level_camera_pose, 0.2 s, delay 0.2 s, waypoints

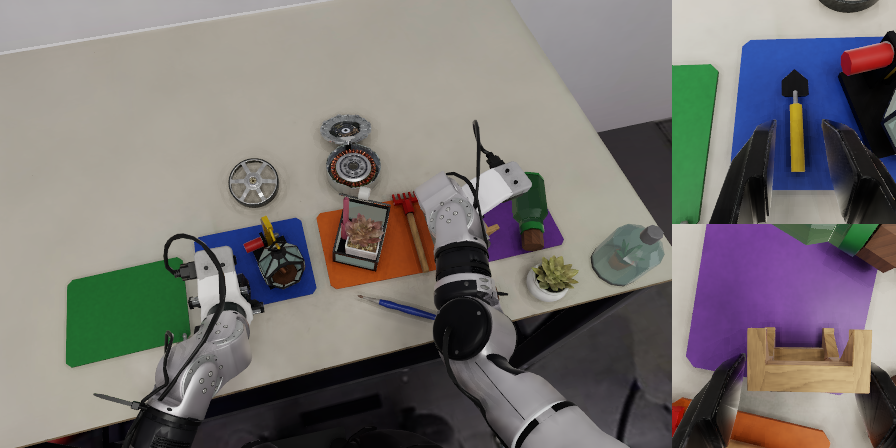R 214 676 366, 46 86 21, 41 0 -91, 70. L -160 670 273, -18 65 74, 98 2 22, 29. Camera 712, 0 88 48, 100 0 0
R554669342546586521541500409070 L460668318482565574598502522029

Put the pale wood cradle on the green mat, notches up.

R554670341546587520541500409012 L460666319483565575597499523030
